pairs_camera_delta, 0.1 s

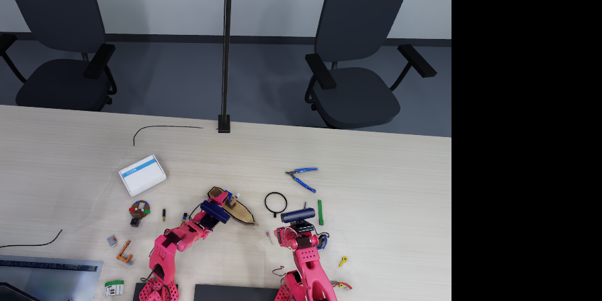R 158 236 794, -11 11 99, 98 -14 13, 18. L 1 138 869, 54 -54 65, -13 71 70, 7. Camera 878, 3 -56 -82

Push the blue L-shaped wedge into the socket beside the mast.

R: position x=+0 y=+0 z=+0 grip=-1 | L: position x=-1 y=+5 z=+4 rotation rx=+1.1 ry=+0.7 rz=-0.5 grip=-7
